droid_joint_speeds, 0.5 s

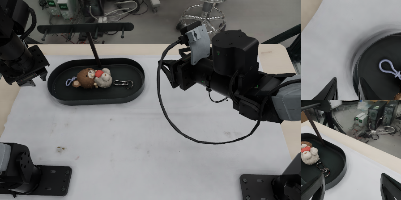R joints 44 77 29 26 1 5, 284 -36 143, 68 64 -37, 66 -75 -8, 68. L joints 1 79 52 -54 -7 -37, 252 336 77, 15 11 -98, 63 -78 0, 27. Camera -80 -1 554, 50 3 -86, 4 -100 -1

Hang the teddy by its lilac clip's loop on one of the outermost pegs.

[-0.52, -0.15, -0.10, 0.20, -1.07, -0.27, 0.30, 0.12, 0.23, 0.23, -0.23, 0.31, -0.43, 0.72]
